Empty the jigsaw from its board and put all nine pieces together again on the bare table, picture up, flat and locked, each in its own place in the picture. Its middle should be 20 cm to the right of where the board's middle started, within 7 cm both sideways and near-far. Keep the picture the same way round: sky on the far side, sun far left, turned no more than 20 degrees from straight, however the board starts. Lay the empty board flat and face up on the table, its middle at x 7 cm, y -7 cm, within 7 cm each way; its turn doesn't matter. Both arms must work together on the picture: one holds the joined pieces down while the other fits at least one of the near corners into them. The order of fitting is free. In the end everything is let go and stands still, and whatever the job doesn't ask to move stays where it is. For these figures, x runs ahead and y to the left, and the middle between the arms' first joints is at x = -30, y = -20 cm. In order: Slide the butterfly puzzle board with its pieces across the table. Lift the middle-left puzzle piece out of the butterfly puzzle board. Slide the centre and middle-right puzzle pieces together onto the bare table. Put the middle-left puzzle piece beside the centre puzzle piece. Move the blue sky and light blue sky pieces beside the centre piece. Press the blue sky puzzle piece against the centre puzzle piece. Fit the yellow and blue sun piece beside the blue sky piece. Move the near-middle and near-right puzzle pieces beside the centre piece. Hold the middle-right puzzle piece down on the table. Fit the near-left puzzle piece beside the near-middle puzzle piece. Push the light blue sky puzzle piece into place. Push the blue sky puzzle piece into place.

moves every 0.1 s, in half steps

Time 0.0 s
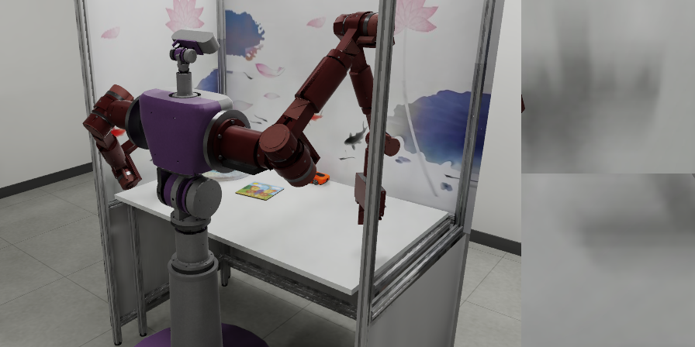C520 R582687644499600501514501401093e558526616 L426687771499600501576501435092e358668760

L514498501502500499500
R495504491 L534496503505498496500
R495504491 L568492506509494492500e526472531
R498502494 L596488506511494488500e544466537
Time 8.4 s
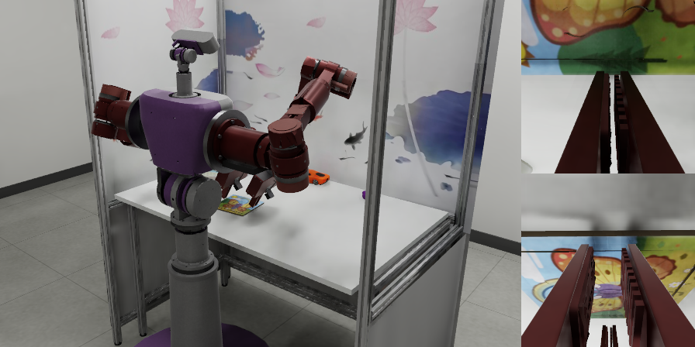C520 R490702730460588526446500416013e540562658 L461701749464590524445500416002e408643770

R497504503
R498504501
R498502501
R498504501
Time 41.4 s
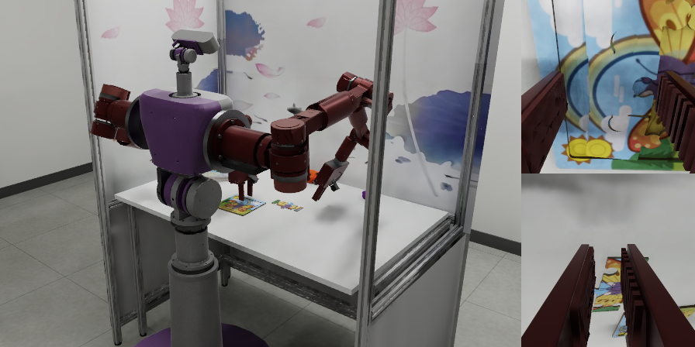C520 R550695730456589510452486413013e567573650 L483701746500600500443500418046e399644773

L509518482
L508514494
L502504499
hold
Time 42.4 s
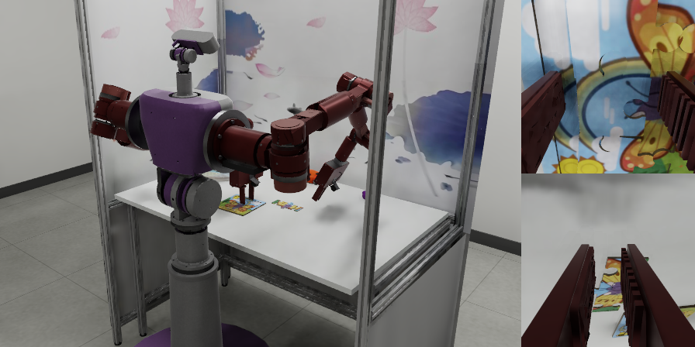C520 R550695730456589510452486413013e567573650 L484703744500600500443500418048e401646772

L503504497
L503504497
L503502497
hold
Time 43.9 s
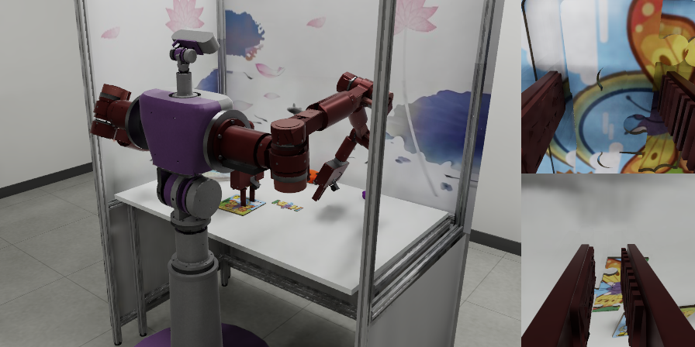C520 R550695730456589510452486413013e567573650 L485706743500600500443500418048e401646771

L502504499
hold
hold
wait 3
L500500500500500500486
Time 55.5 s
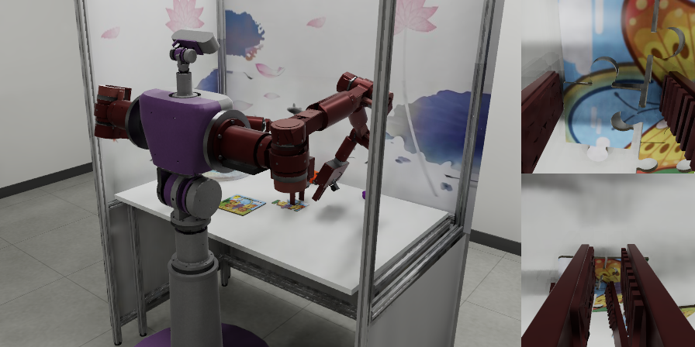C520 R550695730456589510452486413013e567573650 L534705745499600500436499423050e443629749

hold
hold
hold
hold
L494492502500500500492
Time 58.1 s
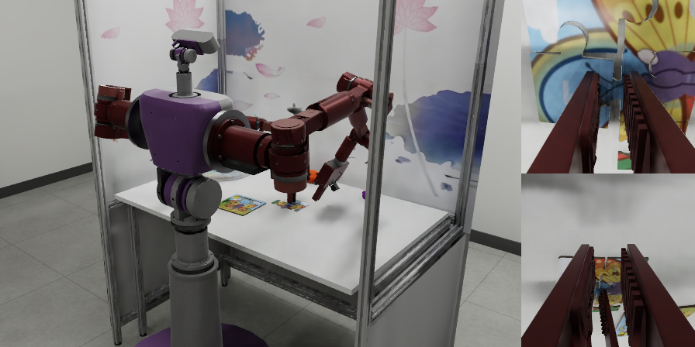C520 R550695730456589510452486413013e567573650 L528705745499600500436499423011e438630755

L500504503
L500502503
L500502500
L500504497
L500504497
L500502500
L500502503
L500504503
L500504500
L500504497
L500500500
L500500500
L499500498
L500498500
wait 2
L500504500
L499504498
hold
L500502500
hold
L500504500
hold
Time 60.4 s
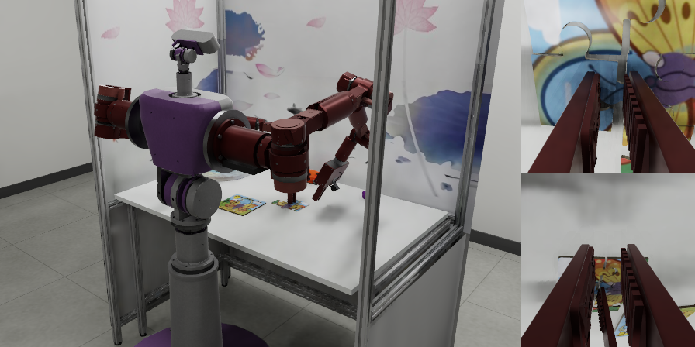C520 R550695730456589510452486413013e567573650 L528705745500600500436500423011e438629755

hold
hold
hold
hold
hold
L500504500
L500500500
L500500500
L500500500
L500498500
L499498498
L499496498
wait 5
L503492500500500500506
L508486501500500500506
L519492497500500500521
L526500497500500500520
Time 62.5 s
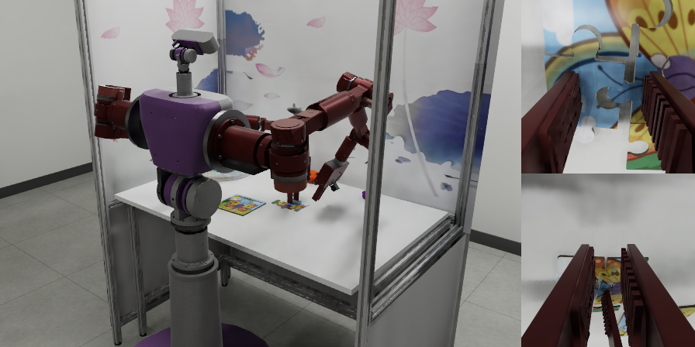C520 R550695730456589510452486413013e567573650 L530704745500600500436500423033e440628753

L525502495500500500519
L522502498500500500514
L512502498
L503500497
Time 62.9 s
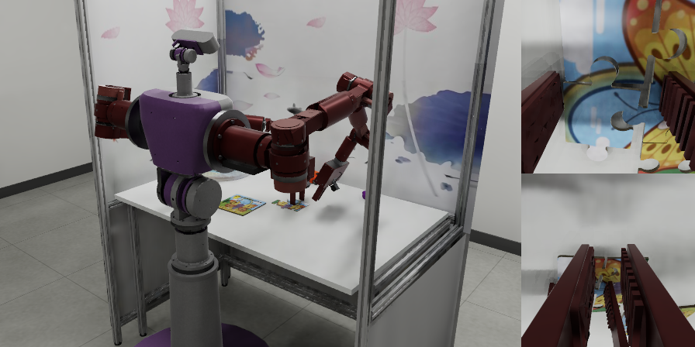C520 R550695730456589510452486413013e567573650 L534705745499600500436500423050e443627750

hold
hold
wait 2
L496494501500500500492
L491488502500500500492
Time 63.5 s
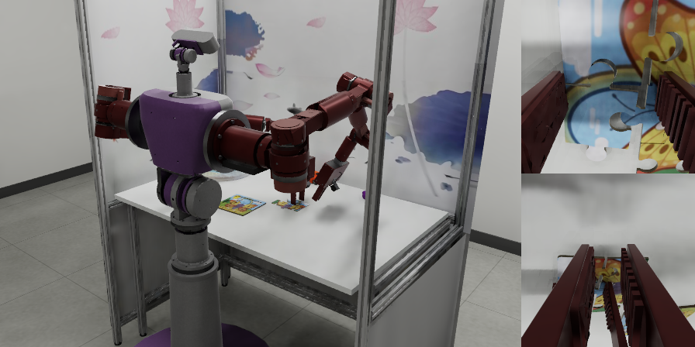C520 R550695730456589510452486413013e567573650 L534704744500600500436500423044e443627750

L483492504500500500479
L477496504500500500481
L477498504500500500479
L481500505500500500484
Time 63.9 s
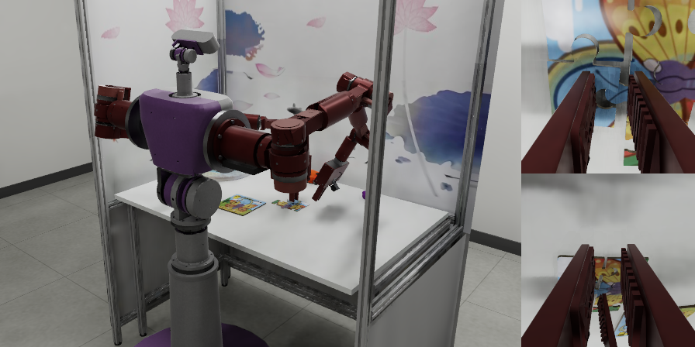C520 R550695730456589510452486413013e567573650 L530703745500600500436500423014e440627754

L490500503500500500495
hold
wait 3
L500502500
L500504500
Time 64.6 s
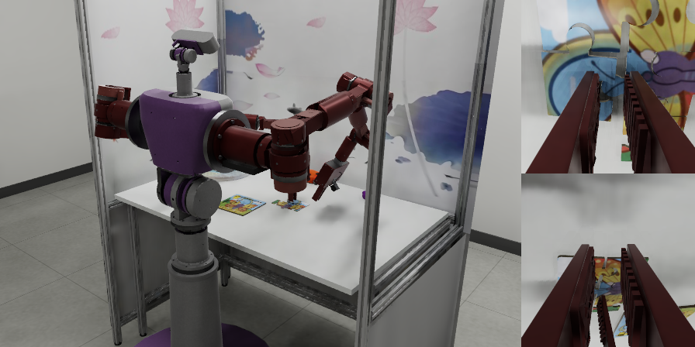C520 R550695730456589510452486413013e567573650 L529703745500600500436500423012e439628755

L502504499
hold
L500504500
L498504501
L500504503
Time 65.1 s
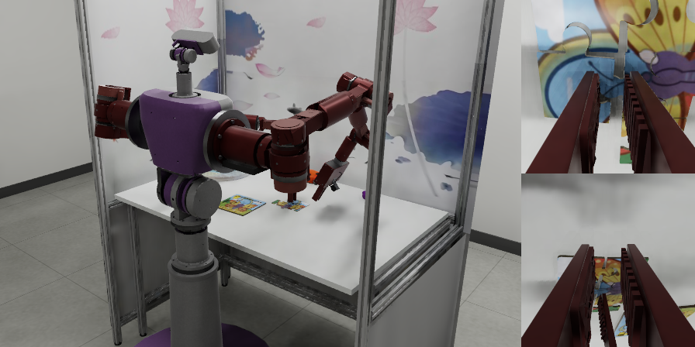C520 R550695730456589510452486413013e567573650 L528703745500600500436500423012e439628755

L500504503
L500504500
L500504497
hold
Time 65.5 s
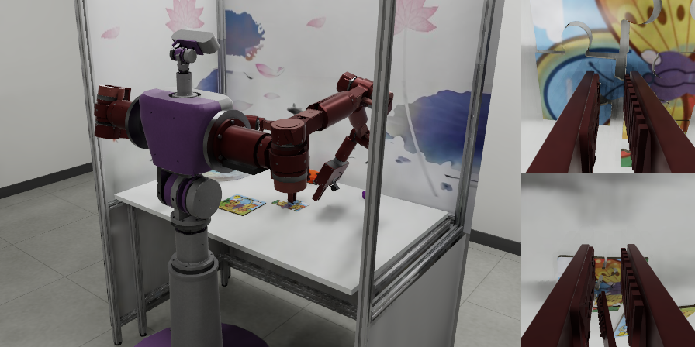C520 R550695730456589510452486413013e567573650 L528704745500600500436500423012e438628755

L500504500e501490504
L500504503e500490506
L498502504
L500502500
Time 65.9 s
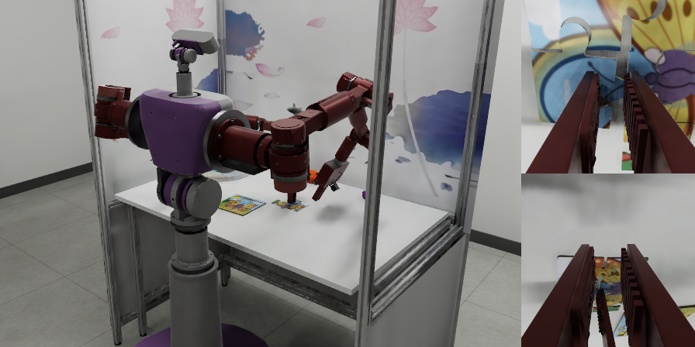C520 R550695730456589510452486413013e567573650 L528705745499600500436500423012e438628755

L502504496
L500504497
L500504500
L500504503
hold
L500504500
L500506497
L500500500
L500500500
L499500498
L500498500
L500498500
hold
L499500498
L497500497500496500500
L499500496
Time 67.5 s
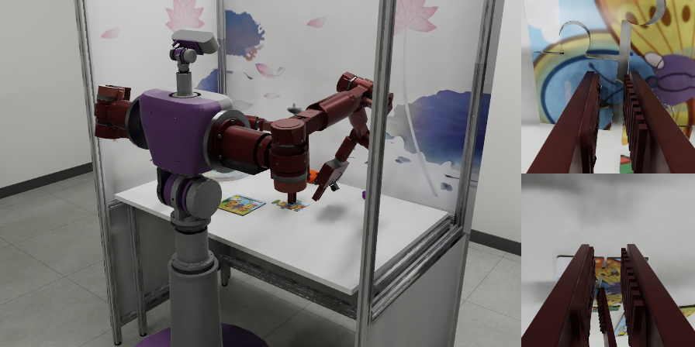C520 R550695730456589510452486413013e567573650 L528705745500600500437500422011e438628755

L499502496500496500500
L499504496
L499502496500496500500
L499500496
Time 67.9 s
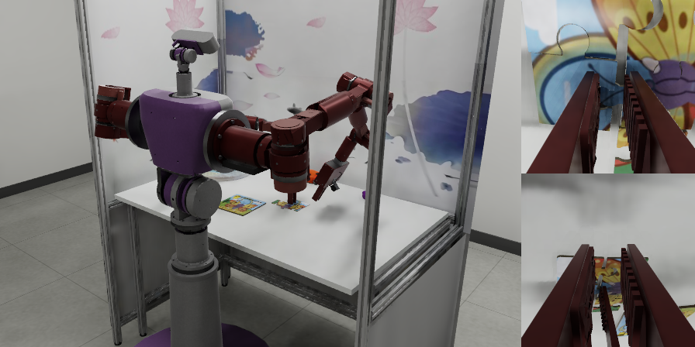C520 R550695730456589510452486413013e567573650 L528705744500600500439500420011e438628756

L499502496500496500500
L497502497
L497500497
hold
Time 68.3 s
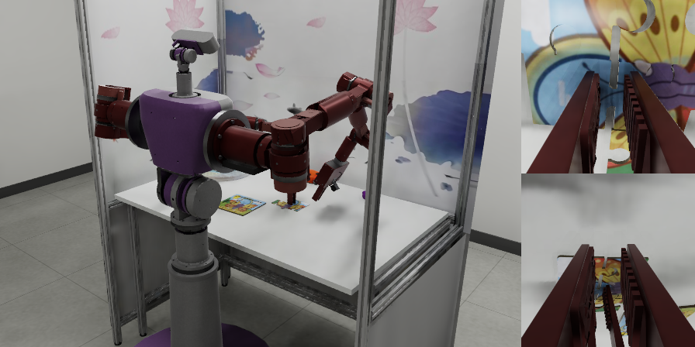C520 R550695730456589510452486413013e567573650 L528706743500600500441500420011e438628756

L500502500
L500504500
L499504498
L500500500
L500500500
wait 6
L500502500
L500504500
hold
hold
L500502500
hold
L499502498
L500502500
L500502500
L499502498
hold
L500502500
hold
hold
L500500500
hold
L500500500
L499498498
L499496498
hold
hold
hold
hold
hold
L506492500500500500505
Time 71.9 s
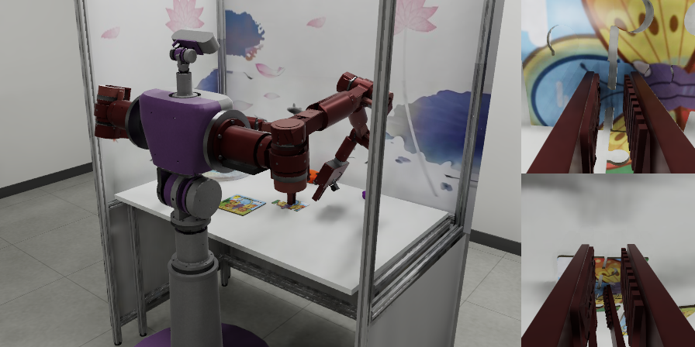C520 R550695730456589510452486413013e567573650 L528706743500600500441500420011e438629756

L508484501500502500505
L517490499500506500522
L527498498500508500520
L527500498500506500519
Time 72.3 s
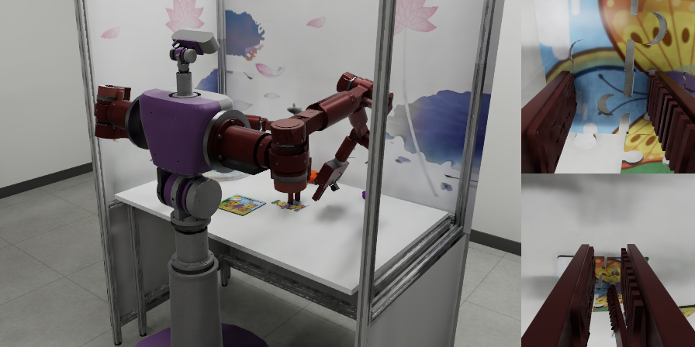C520 R550695730456589510452486413013e567573650 L531705744499600500438500422041e441627753

L523500499502506499514
L512500498
L503498497
hold
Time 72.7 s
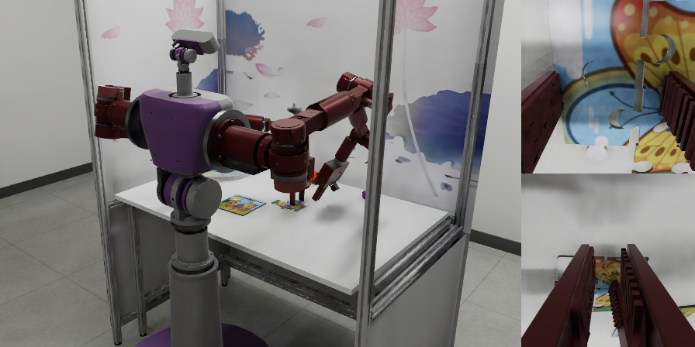C520 R550695730456589510452486413013e567573650 L533705744500600500436500423050e443626751

hold
L498488501
L497476500
L461480506
L425490510
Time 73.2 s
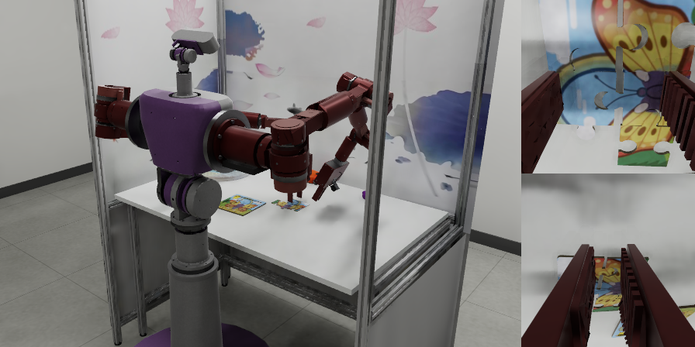C520 R550695730456589510452486413013e567573650 L528701743501600500436501423050e438626756

L399496517
L382498518498502501500
L376500520
L378500519500502500500
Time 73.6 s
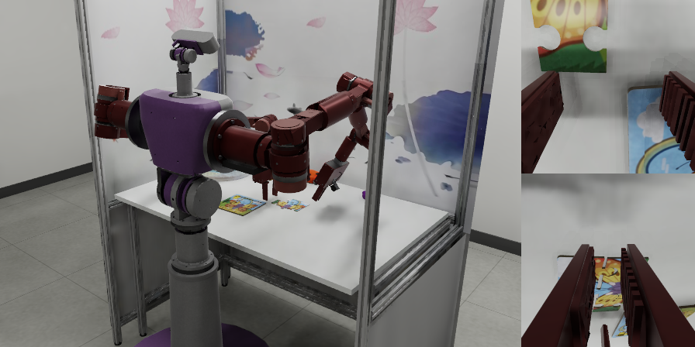C520 R550695730456589510452486413013e567573650 L504700746500600500435500424050e417630771

L378500519
L378500519
L391500516500502500500
L407502513e411524515
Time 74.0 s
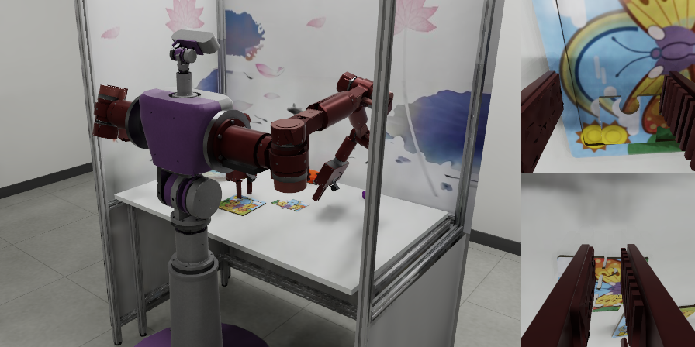C520 R550695730456589510452486413013e567573650 L479700750500600500434500425050e396634779

L453514506e454526502
L495526497
L506516495
L500504497
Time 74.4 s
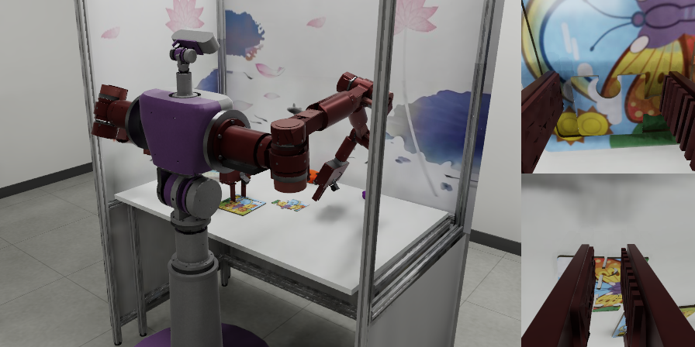C520 R550695730456589510452486413013e567573650 L476703750500600500434500425050e391638779

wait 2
L503500500
L504502499500498500500
L503502497
L504502499500496500500
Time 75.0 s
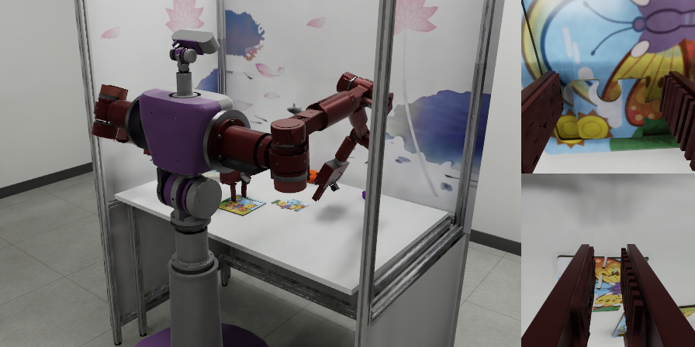C520 R550695730456589510452486413013e567573650 L476703750500600500435500424050e391638779

L504502499
L503502497500498500500
L503504497500496500500
L504504499
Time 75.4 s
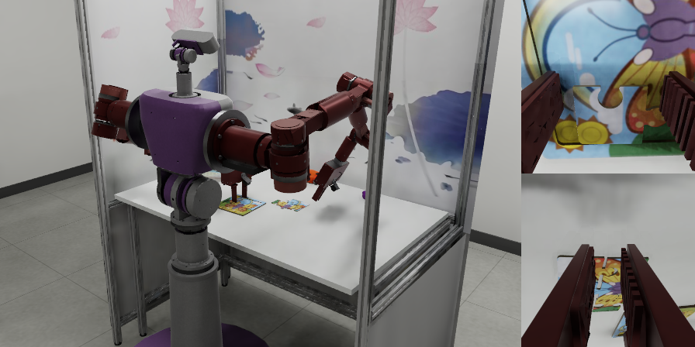C520 R550695730456589510452486413013e567573650 L477704749500600500437500422050e392638778

hold
L501502502
L500504500
L500504500
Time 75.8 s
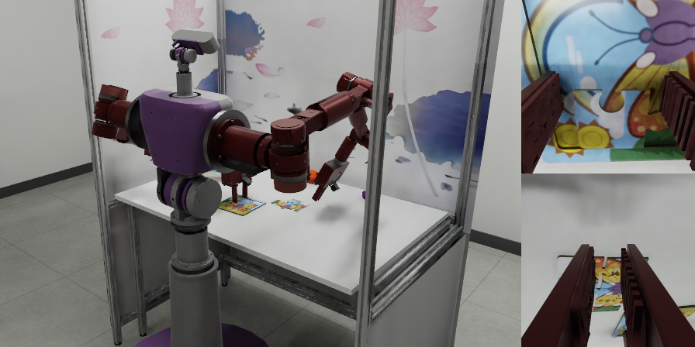C520 R550695730456589510452486413013e567573650 L477704749500600500437500422050e392638778

hold
L500502500
L502504499
hold
L498502501
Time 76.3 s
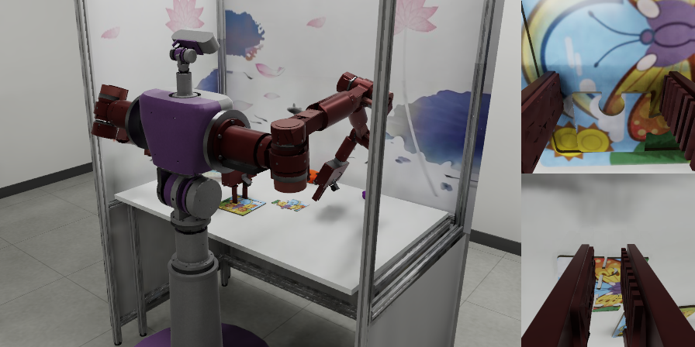C520 R550695730456589510452486413013e567573650 L477705749500600500437500422050e392639778

L498504501
L500504503
L500504500
L502504499
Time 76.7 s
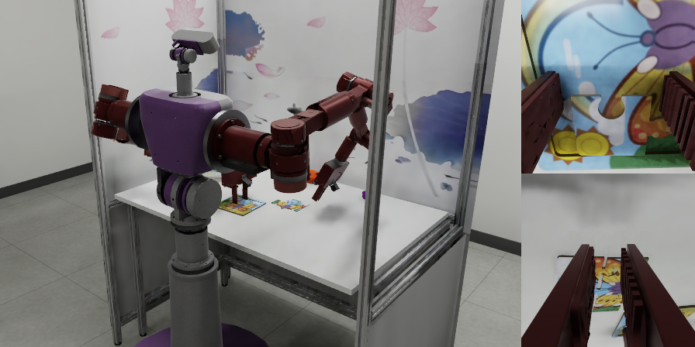C520 R550695730456589510452486413013e567573650 L477706749500600500437500422050e392639778

hold
hold
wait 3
L500500500500500500484
L500500500500500500484
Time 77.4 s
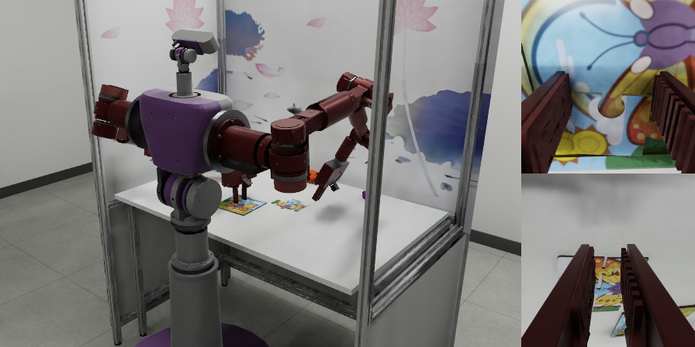C520 R550695730456589510452486413013e567573650 L477706749500600500437500422040e392639778

L501500502500500500494
L500500500500500500495
L500500500500500500495
hold
L500500500500500500505
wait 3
L500486500
L500472500
L539478503
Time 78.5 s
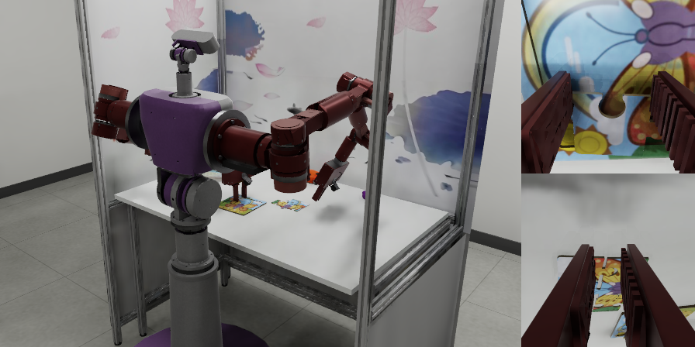C520 R550695730456589510452486413013e567573650 L479703750500600500437500422039e395637778

L582486507500496500500
L609490508
L625494510500496500500
L628494513500494500500
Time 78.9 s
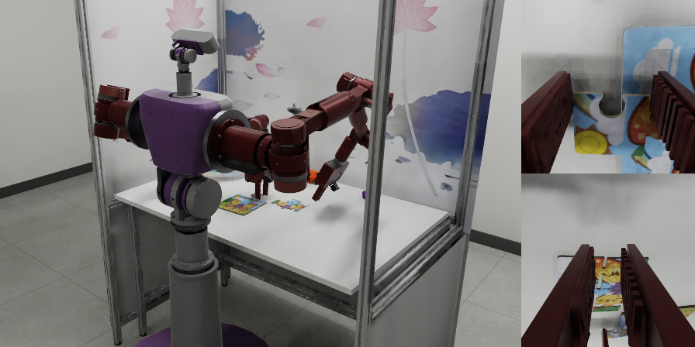C520 R550695730456589510452486413013e567573650 L502702752499600500440500420039e414633772

L630492509502494499500
L609496508
L589500501500498500500
L556512495
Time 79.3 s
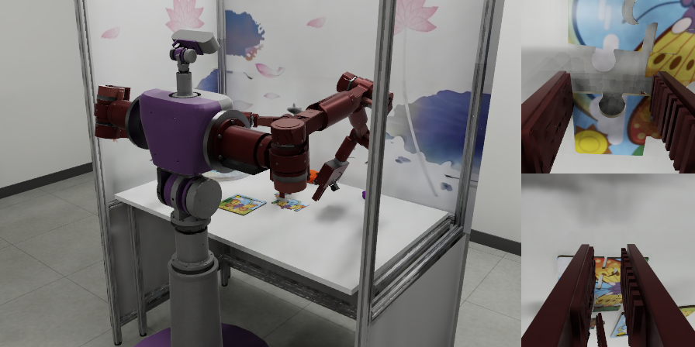C520 R550695730456589510452486413013e567573650 L524702753500600500442500419039e433628761

L525522492
L509512489
L503502497
hold
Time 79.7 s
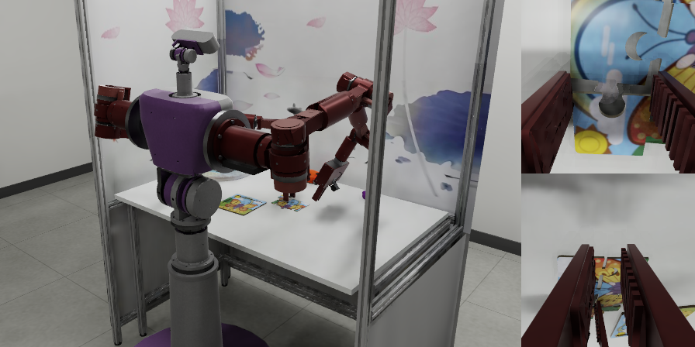C520 R550695730456589510452486413013e567573650 L526704752500600500442500418039e436628758

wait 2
L500506500
L503512500
L503506500
hold
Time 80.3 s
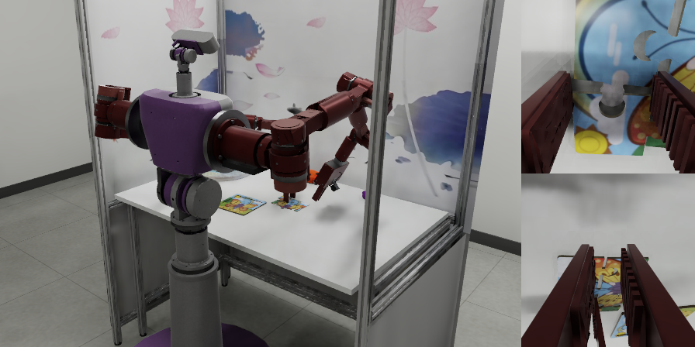C520 R550695730456589510452486413012e567573650 L526705753500600500442500418039e436629758

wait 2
L502502496
L502502493
L500500494
hold
